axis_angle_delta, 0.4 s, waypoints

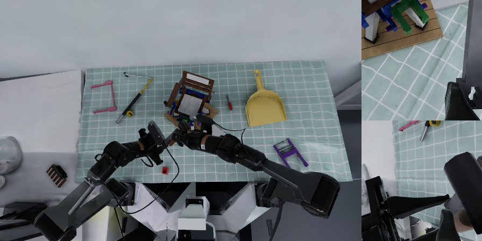R 187 47 252, 28 71 -65, -1 -68 -74, 41. L 175 114 212, 30 -49 -82, -85 -52 0, 25. Camera 0 -11 1062, 30 6 -95, 1 -100 -6

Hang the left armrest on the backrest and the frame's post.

right position: 0.6 0.7 -0.7; rotation: 0.47 0.08 -0.88 0.8; gripper: 0.0
left position: 0.0 0.0 0.0; gripper: 0.0
